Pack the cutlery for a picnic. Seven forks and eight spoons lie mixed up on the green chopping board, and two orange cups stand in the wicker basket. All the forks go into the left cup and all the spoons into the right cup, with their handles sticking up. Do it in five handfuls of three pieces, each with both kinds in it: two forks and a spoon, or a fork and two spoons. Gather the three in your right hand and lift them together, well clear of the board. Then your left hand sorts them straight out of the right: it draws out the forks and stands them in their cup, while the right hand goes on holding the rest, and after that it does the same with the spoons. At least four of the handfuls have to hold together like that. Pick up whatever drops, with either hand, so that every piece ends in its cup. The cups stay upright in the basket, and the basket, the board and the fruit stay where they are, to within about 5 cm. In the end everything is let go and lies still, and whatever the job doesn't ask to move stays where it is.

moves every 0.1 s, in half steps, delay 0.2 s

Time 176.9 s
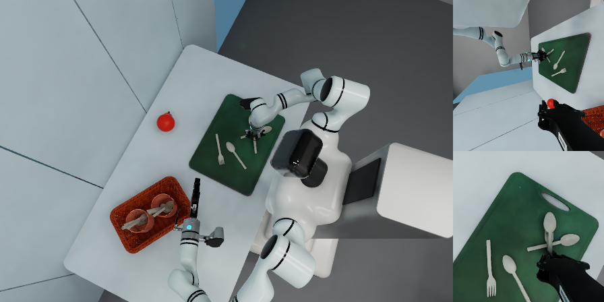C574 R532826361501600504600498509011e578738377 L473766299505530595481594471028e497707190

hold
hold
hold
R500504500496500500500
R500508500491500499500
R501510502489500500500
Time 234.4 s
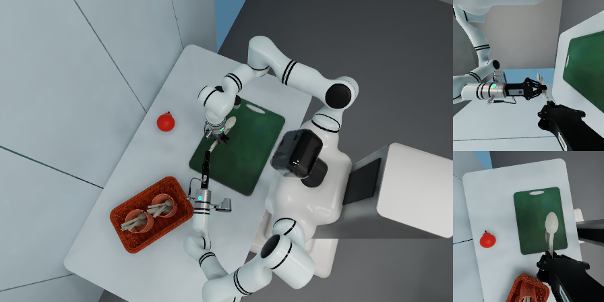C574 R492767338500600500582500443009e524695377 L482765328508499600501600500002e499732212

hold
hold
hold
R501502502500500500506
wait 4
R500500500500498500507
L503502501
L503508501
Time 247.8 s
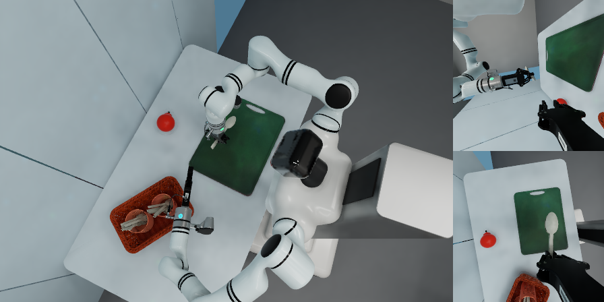C574 R492767338500600500583500444009e524695377 L469765312508514599487598487028e492718203

L541492542518498480500
L539496547511498489500
L537500548507500495500
L521498528
L521500526
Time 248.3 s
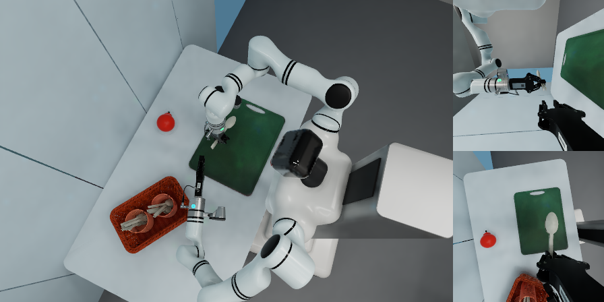C574 R492767338500600500583500444009e524695377 L479763323507500600500600500028e497728208

L520500531
L524500529e499504509
L517500523
L512494521
L511494519
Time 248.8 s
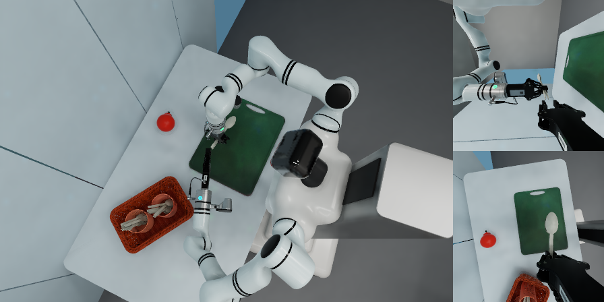C574 R492767338500600500583500444009e524695377 L483764329508500600500600500028e498730211

L510498515
L509498514
L508496510
L508496510
L509496512
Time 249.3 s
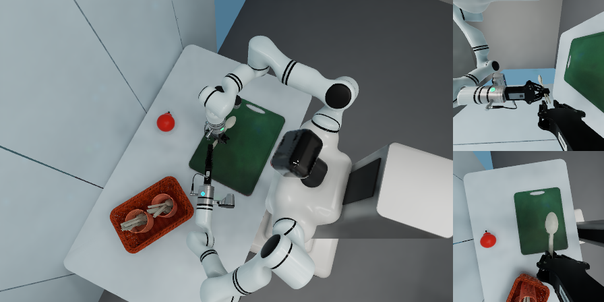C574 R492767338500600500583500444009e524695377 L485764332507500600501600500028e498731212

L509496514
L505496509
L504498505500500500472
L503498503500500500472
L503498501500500500485
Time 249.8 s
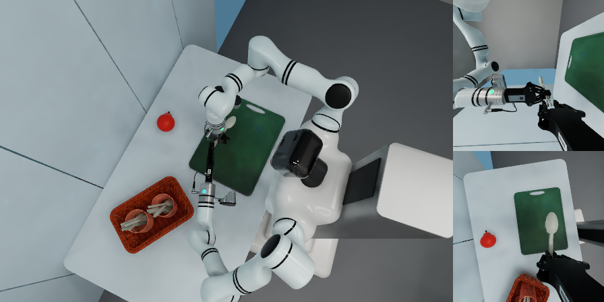C574 R492767338500600500583500444009e524695377 L486764334507500600501600500016e498732213

hold
hold
hold
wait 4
R499500503500500500538
R499500503500500500538
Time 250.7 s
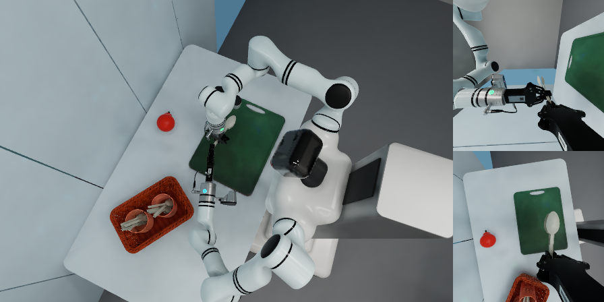C574 R492767338500600500583500444009e524695377 L487764334507500600501600500004e498732213

R499502498500500500528
R500502496497500499510
R500500496
hold
hold
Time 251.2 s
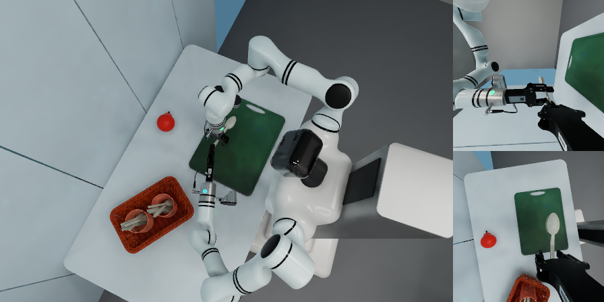C574 R492768338500600500583500444045e524695377 L487764334507500600501600500003e498732212

hold
L497500497
L493502492
L483506478499500503498
L475506469497502503498
L470504460494502507498
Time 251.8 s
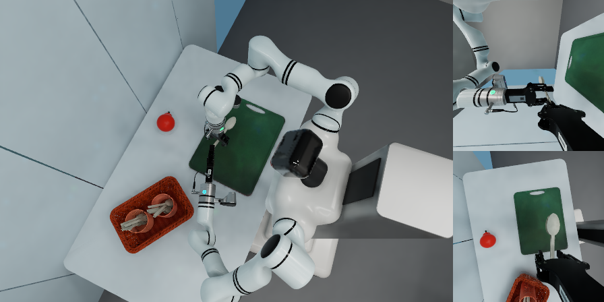C574 R492767338500600500583500444045e524695377 L486764332508500600500600500003e497730211

L467500457491504510498
L465498453490504512498
L465496453489504515498
L467492457487506516498
L466488461484508519498
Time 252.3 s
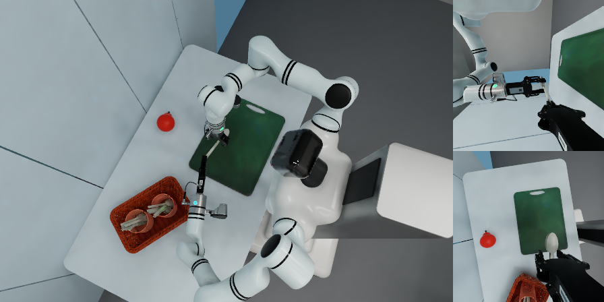C574 R492767338500600500583500444045e524695377 L478765320510508599492599492003e493722206

L469482469481508524498
L469480473478510527498
L469478473477510530498
L467478476475510531498
L469478475475510529499
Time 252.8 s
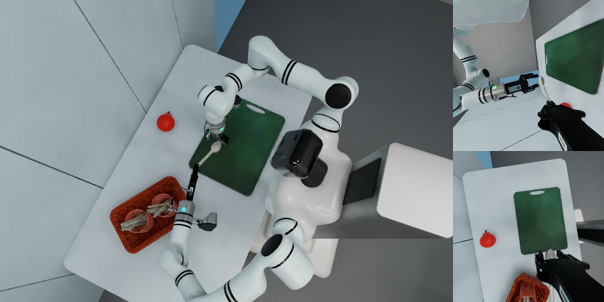C574 R492767338500600500583500444046e524695377 L471760313515528595471593478003e486706201

L467476476475510531498
L467478474475510531499
L465480475477510530499
L460484472480510527499
L458488467481508524499
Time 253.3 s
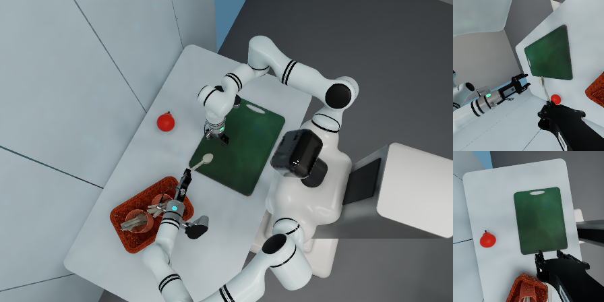C574 R492767338500600500583500444046e524695377 L464755306513551585446576462003e481685200

L454494464482506522499
L452496463484506519499
L452496463485508518499
L452496464486508520499
L452498464484506519499
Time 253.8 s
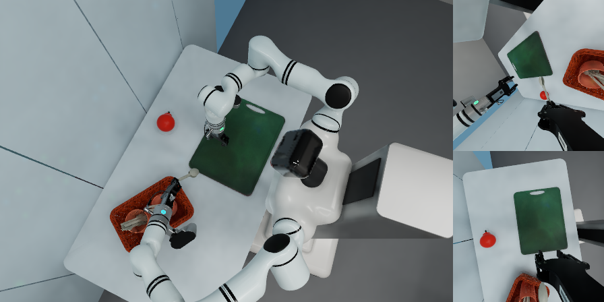C574 R492767338500600500583500444046e524695377 L453754296508566575431558456003e481674202

L452498463484506519499
L452494463486506520499
L454496462485506518499
L454496464485506518499
L459496471487506518499
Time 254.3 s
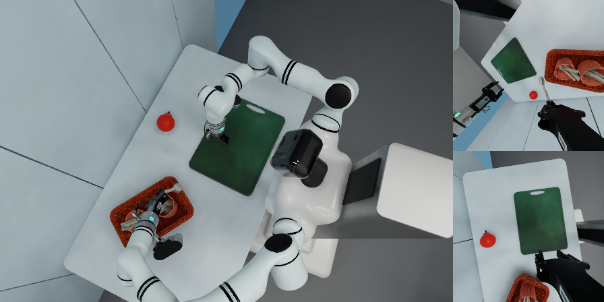C574 R492767338500600500583500444046e524695377 L441754286500576565421539454003e480669204

L468498478490504512499
L475496484493504509499
L480496486495504508499
L482498485494502507499
L482498487494502507499
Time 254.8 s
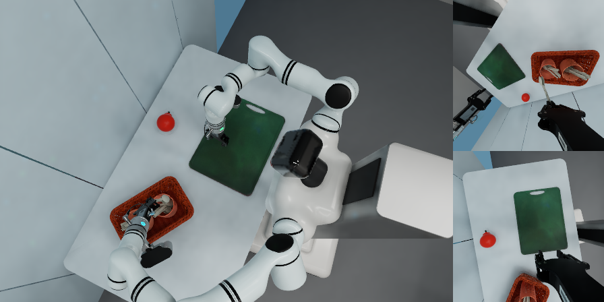C574 R492767338500600500583500444046e524695377 L434754280494581558415527455003e480667206

L485496493496502506499
L490498495
L489498493497500503499
L489498493497500503499
L487496494498502505499
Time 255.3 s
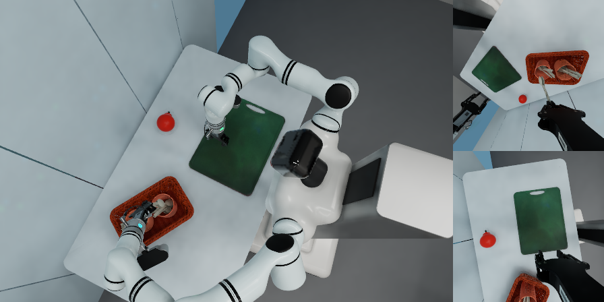C574 R492767338500600500583500444046e524695377 L431754278492583555413522455003e480666206

L489498493
L493498498
hold
hold
hold
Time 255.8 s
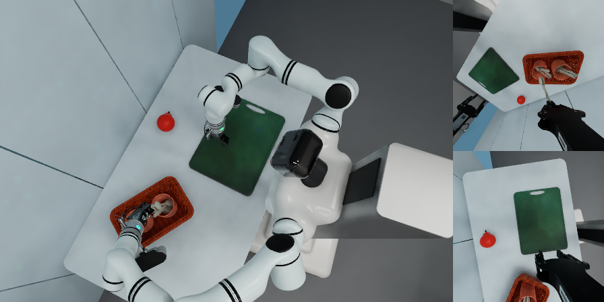C574 R492767338500600500583500444046e524695377 L430754277491584554413519455003e480666207

L501510502
L503520503
L508540504
L510554505
L513562506
L513560506
L512560504
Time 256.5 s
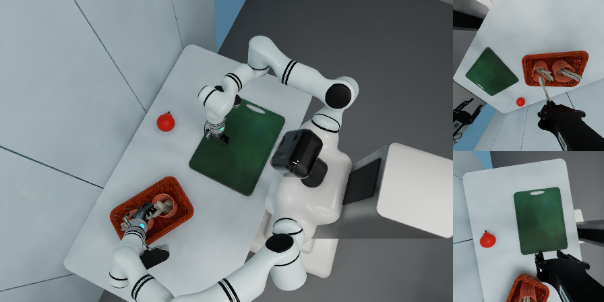C574 R492767338500600500583500444046e524695377 L431764278490583554413519455003e479671207

L512560504
L513560506
L510554505
L505536502
L504528500
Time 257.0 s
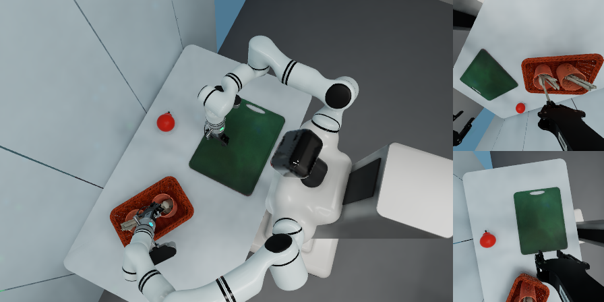C574 R492767338500600500583500444046e524695377 L434778280491583554412519456003e477678208

L503528501
L504530500
L504524500
L504518499
L501512497
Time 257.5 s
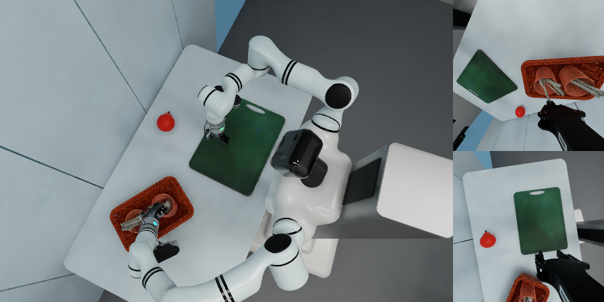C574 R492767338500600500583500444046e524695377 L434784281491583554413519456003e476683208

L499510498
L499512498
L502514499
L502514499
L502512499
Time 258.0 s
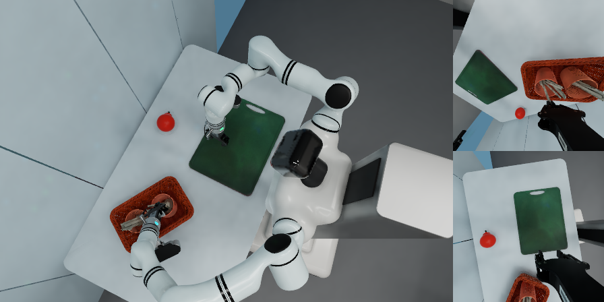C574 R492767338500600500583500444046e524695377 L435787281491583554413519456003e476685209

L501508497498498501516
L499504496498498501516
L499500498500500500511e504510494
Le504510494
L502504495
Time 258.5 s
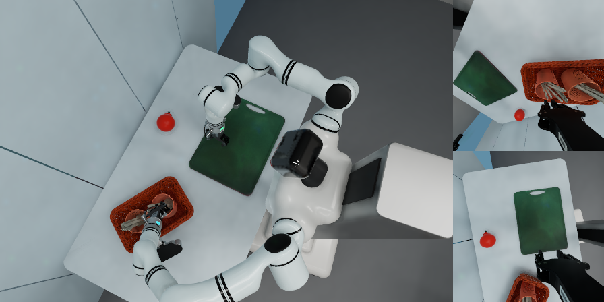C574 R492767338500600500583500444046e524695377 L435788281490584554413519455017e476686209

L500502500
L497498503
L497498503
hold
hold
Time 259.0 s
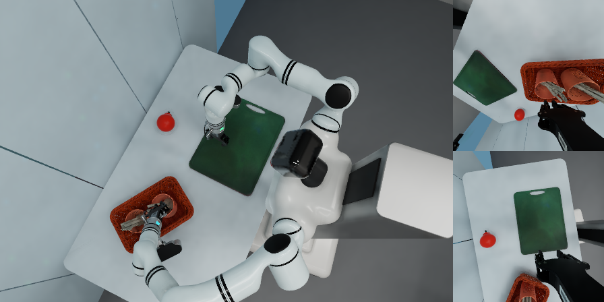C574 R492767338500600500583500444046e524695377 L435788281490584554413519455017e476687208

hold
L501492497500500500512
L502484495500500500512
L503468490500500500507
L502456489
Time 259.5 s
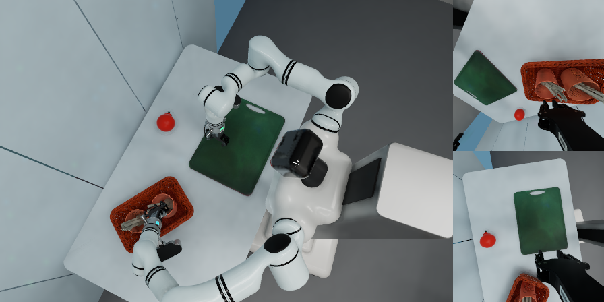C574 R492767338500600500583500444046e524695377 L435787280491584554413519455027e476685208

L507442497
L515432507
L520432518
L521438526
L516454526
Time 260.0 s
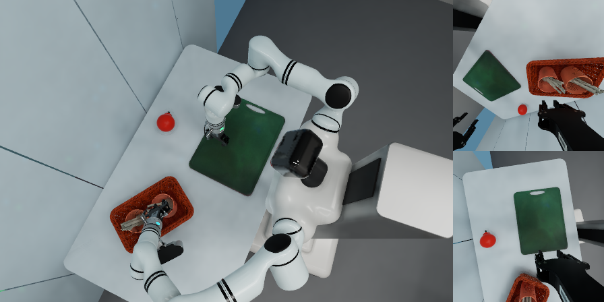C574 R492767338500600500583500444046e524695377 L440773281491584554414521454028e478675205

L509468518
L505484507
L501494502
hold
hold
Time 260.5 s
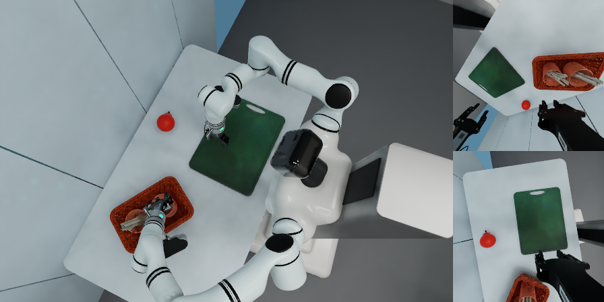C574 R492767338500600500583500444046e524695377 L442767285491584554413520455028e480668206

hold
hold
hold
hold
hold
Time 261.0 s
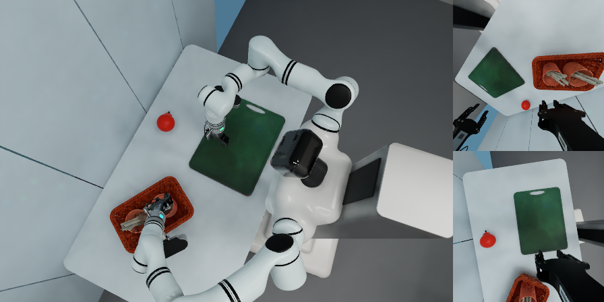C574 R492767338500600500583500444046e524695377 L442767285491584554413520455028e480668206

hold
hold
hold
hold
hold
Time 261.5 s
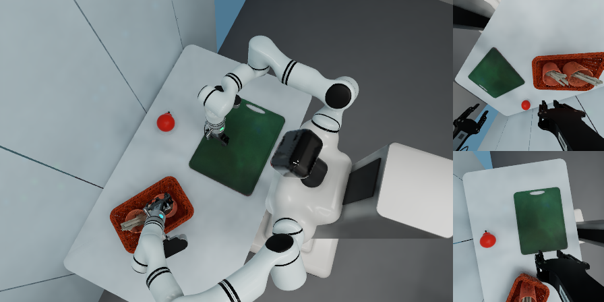C574 R492767338500600500583500444046e524695377 L442767285491584554413519455028e480668206

hold
hold
hold
hold
hold
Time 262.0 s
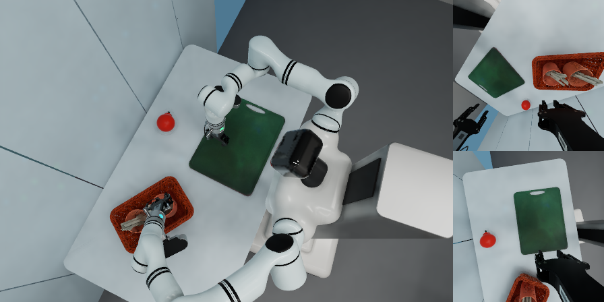C574 R492767338500600500583500444046e524695377 L442767285491584554413519455028e480668206

done
